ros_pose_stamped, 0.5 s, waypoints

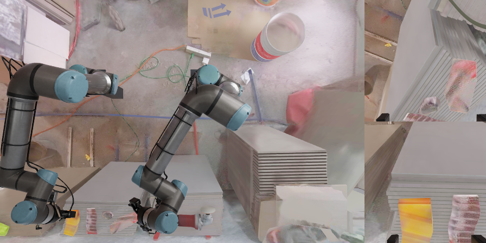R 692 -353 143, 43 0 -90, 0 100 0, 75. L 674 -19 168, 22 -55 -80, 91 41 -3, 88. Camera 245 186 1183, 0 2 -100, 1 100 2
right_pose: {position: {x: 0.6916, y: -0.3534, z: 0.1430}, orientation: {x: 0.001, y: 0.976, z: -0.002, w: 0.219}}
right_gripper: {position: 0.0753}
left_pose: {position: {x: 0.6743, y: -0.0193, z: 0.1683}, orientation: {x: 0.514, y: 0.799, z: -0.180, w: 0.256}}
left_gripper: {position: 0.0876}

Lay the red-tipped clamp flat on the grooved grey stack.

right_gripper: {position: 0.0756}
left_pose: {position: {x: 0.6690, y: -0.0158, z: 0.1722}, orientation: {x: 0.514, y: 0.799, z: -0.181, w: 0.255}}
